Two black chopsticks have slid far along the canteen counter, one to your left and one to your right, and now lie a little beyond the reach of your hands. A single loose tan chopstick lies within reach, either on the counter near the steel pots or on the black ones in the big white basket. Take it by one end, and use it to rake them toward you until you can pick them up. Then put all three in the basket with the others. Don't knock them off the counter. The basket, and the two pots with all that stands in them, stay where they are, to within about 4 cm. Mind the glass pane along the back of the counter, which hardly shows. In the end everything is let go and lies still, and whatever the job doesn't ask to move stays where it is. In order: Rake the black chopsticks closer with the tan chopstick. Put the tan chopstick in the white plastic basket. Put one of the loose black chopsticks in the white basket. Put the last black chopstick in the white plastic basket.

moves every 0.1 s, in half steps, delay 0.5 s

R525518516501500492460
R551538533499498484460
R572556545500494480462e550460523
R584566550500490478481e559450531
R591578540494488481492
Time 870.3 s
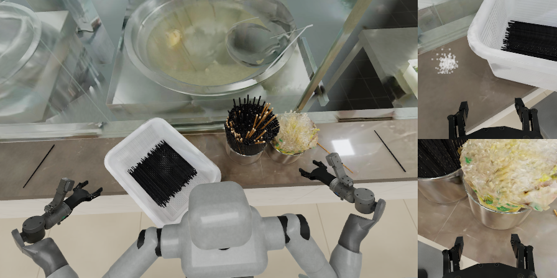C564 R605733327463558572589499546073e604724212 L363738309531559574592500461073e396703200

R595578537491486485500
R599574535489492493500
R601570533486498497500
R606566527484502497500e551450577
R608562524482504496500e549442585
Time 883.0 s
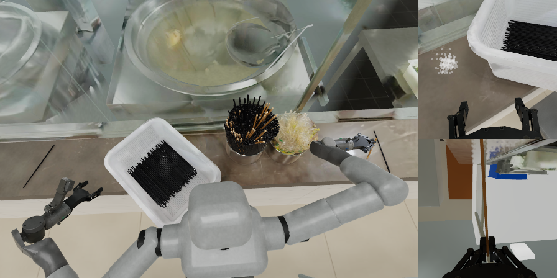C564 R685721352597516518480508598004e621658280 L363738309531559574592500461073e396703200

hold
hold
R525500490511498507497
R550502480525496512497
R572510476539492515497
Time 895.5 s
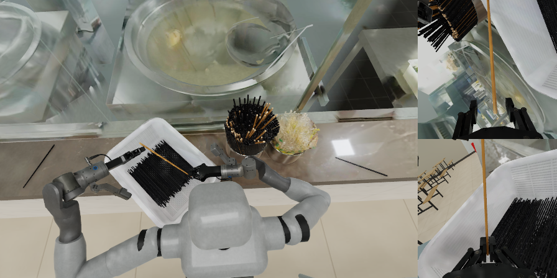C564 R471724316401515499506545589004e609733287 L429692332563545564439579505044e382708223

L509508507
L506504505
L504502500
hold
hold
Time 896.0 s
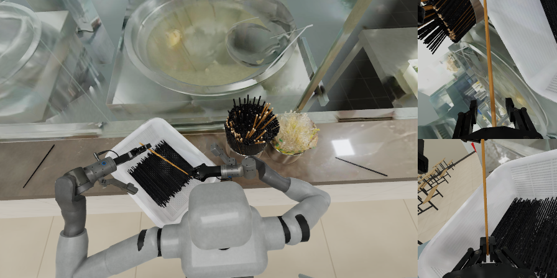C564 R471724316401515499506545589004e609733287 L432695336563545563439579505044e381707226

L502500500500500500460
L502500500500500500460
L500500500500500500469
L500502500500500500489
L500500500500500500493
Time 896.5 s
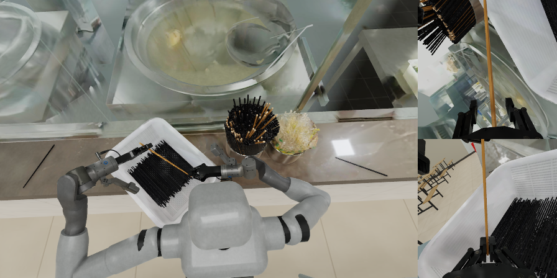C564 R471724316401515499506545589004e609733287 L433696336563545563439579505044e381707226

L500500500500500500493
L500500500500500500493
hold
hold
hold
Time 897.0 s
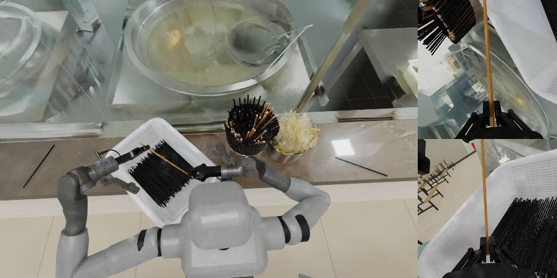C564 R471724316401515499506546589004e609733287 L433696336563545563439579505008e381707226

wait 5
R500500500500500500523
R500500500500500500523
R500500500500500502517
hold
hold
hold
hold
R534500503498502498500
R565498510
R559478493507490513500
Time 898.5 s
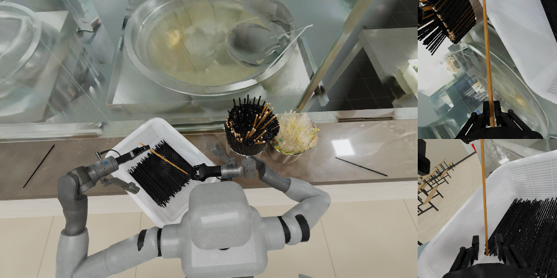C564 R471724316401514499505546589026e610732286 L433696336563545563439579505008e381707226

R539462469511478529500
R534460457523474540500 L470500521502492496493
R536464453534472547500 L440498543503484494493
R542450460538480550500e490528475 L406502560501476490493
R543434470538488550500e486532477 L394502567501474490493
R560438475548494544500 L382504566501472490493
R574450476557500537500 L380504564503474490493
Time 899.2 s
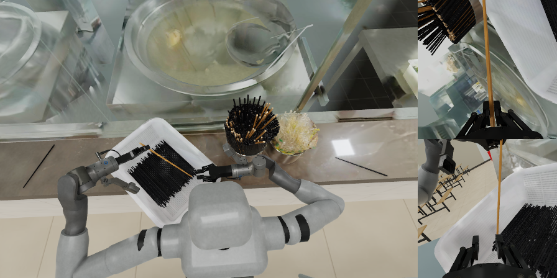C564 R484716309402493483481531593026e617728279 L430696339562543566440580504008e380707227

R573472486566508522500 L376506557503474492493
R567488494573512513500 L375508553503474494493
R561496515573518515500e518480480 L371506547507474495493
R555504535571522516500e508494481 L370506543506474497493
R556514553569530514500 L368506534506474497493
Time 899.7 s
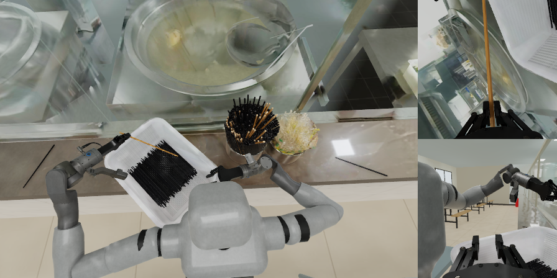C564 R497703301412468465469484594026e617729275 L405696354550537578446584494007e379706229

R557520561567534510500 L369504530506474499493
R568524572549546508500 L367514522504472502493
R577524583531558509500 L368518516503474506493
R593534579514564503500e471544377 L371528509497474512493
R606534574504566500500e445564369 L373536505490474517493
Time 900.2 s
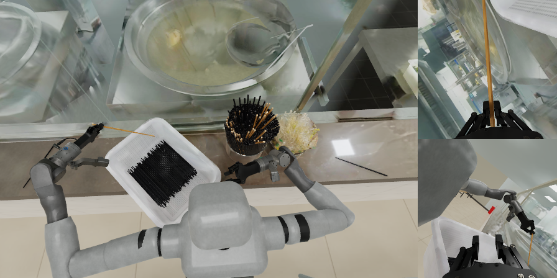C564 R514704308408483466492421561026e622725265 L370697366530530590452587487007e377702235

R621532565499568494500 L380538495486474521493
R630528556497566490500 L380540489482474522493
R634522548491564487500 L381534479480474524493
R637516544485564487500 L382528471480472524493
R637512540481564488500 L385522462480472524493
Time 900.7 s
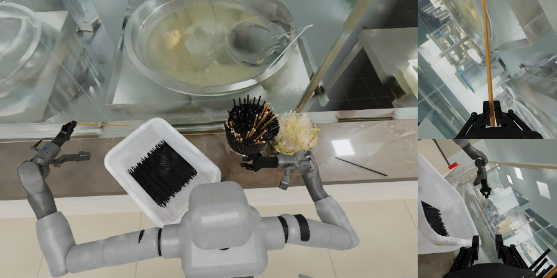C564 R537711328402486514519409538026e618729244 L337702369505533594447581475007e376697240

R639510538477564492500e456504448 L387518456480472526493
R637506540476562502500 L390512448482472526493
R635500542479560508500 L397512443482472526493
R635496544485558513500 L399510437481472528493
R636488546490558517500 L403508435481474530493
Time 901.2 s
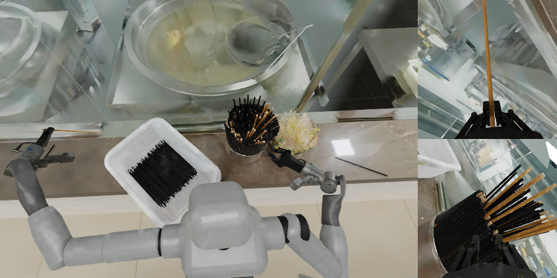C564 R571717341426502567530412536026e607733223 L307709362474547584440561448007e375693245

R639488538496556522500 L409508436481474534493
R642488529498554522500 L415512436481474538493
R647496515502552526500 L427516441482478543493
R648498503505550529500 L435518446482478545493
R649508491507548533500 L452518456481480551493
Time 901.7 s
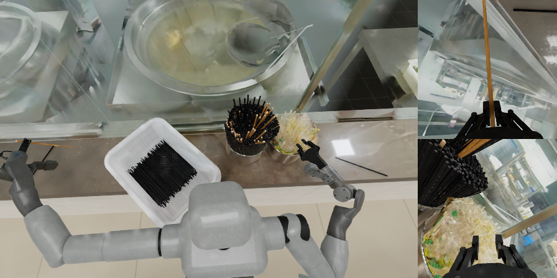C564 R604717352466510593555421529026e601735218 L283711349445548568442537427007e375692246

R648510485511546533500 L467516463481484557493
R646516481515548535500 L490532473485492551493
R644520479519548538500 L506542478488498545493
R635528476522546542500 L514556481491502529493
R633532474524548546500 L515564485494506518493
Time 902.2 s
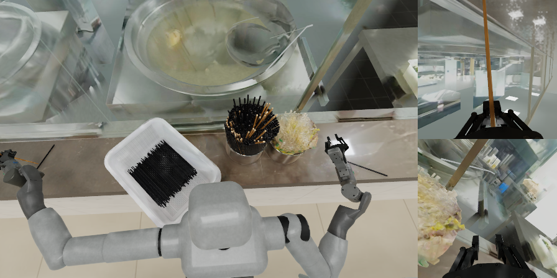C564 R642717355510507599579438496026e599740223 L264711334416526547452502412007e375693244

R621540477528546551500 L515560489497506510493
R610544482533544553500 L511558489496506504493
R598550485535544553500 L505534494
R587548488537546554500 L500512496
R575544487539548554500
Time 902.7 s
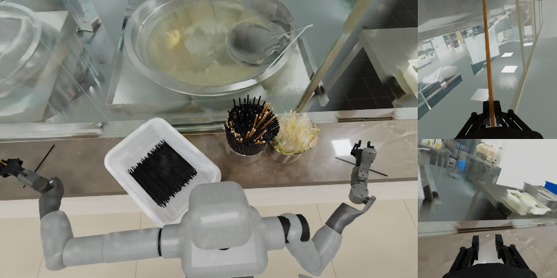C564 R679724349551503586583473452026e595748236 L265720329410498544457482412007e375694244

R565542488540548552500
R549552492533548553500
R532564497527546557500
R509572509515542558500
R492580517505540561500
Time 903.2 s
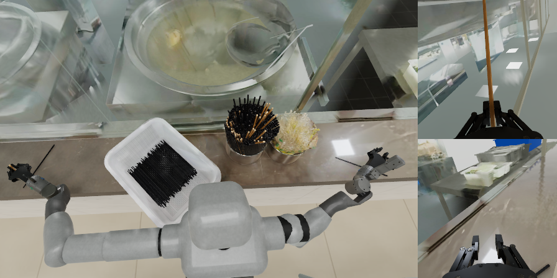C564 R704737343579513560555527421026e589754262 L266727328412498547454480413007e375693246

R475568514491536561500e505414619
R463550507483532561500
R454530496475526558500
R449524485465520555500
R463528491468510539500
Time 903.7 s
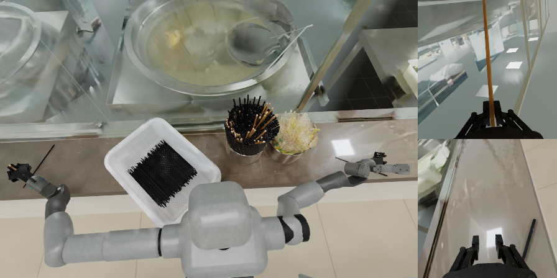C564 R711756341583548526497552415026e586745292 L266727328412497547455480413007e375693246

R476540500476502526500
R488552501483500515500e522468504
R500554504489500507500e518478502
R495536510
R498512504
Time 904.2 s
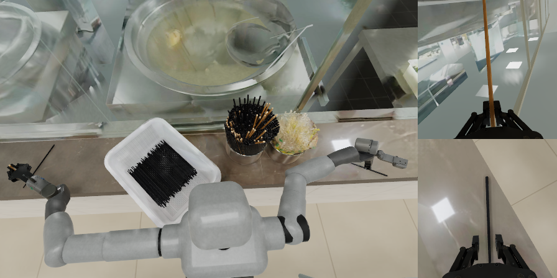C564 R701767337553584491459516410026e592725311 L266727328412497547455480413007e375693246

hold
hold
L514504503502496500493
L528508506502492498493
L539512517504492496493
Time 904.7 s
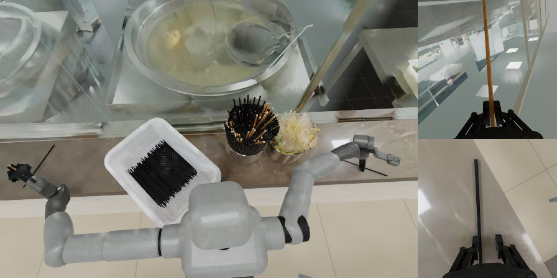C564 R700776337547587482458504409026e597719312 L266727328412497547455480413007e375693246

L541510518505492494493
L550506525503494494493
L552500523505492494493
L558498525504492496493
L564498528500494496493
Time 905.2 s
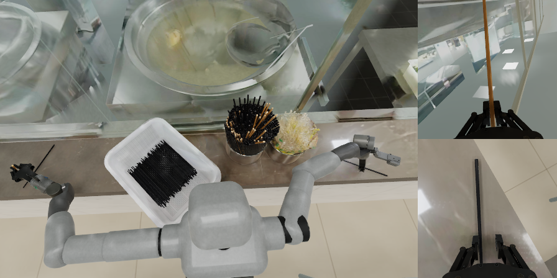C564 R700776337547587483458504409026e597719312 L270728328409498541460481410007e375693245

L574498531498496496493
L578496527
L582498527498502498493
L582498527494504497493
L582498529492508495493
